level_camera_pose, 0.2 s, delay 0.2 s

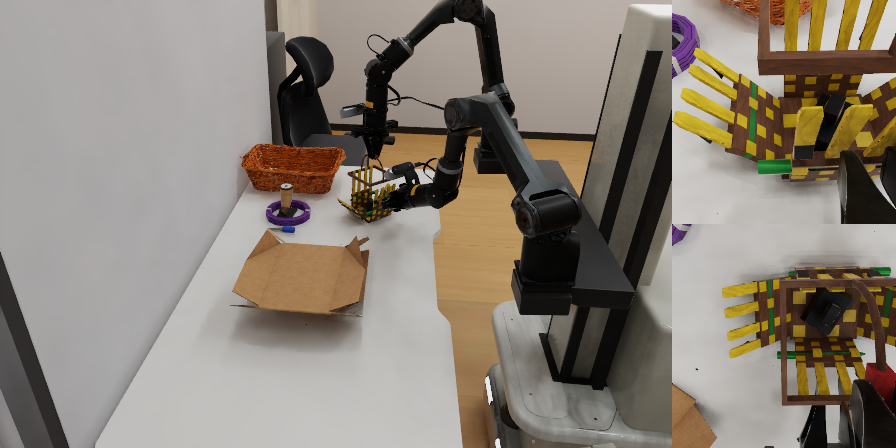R 102 571 1402, -2 100 -1, 81 2 58, 10. L 143 687 1348, -51 47 72, 82 1 58, 17. Camera 758, 0 49 87, 100 0 0
R525643601498600499581502558010 L536672587449547572582501558017

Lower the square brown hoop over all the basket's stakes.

R525643601498600499581502558000 L532670592448547572581501558017
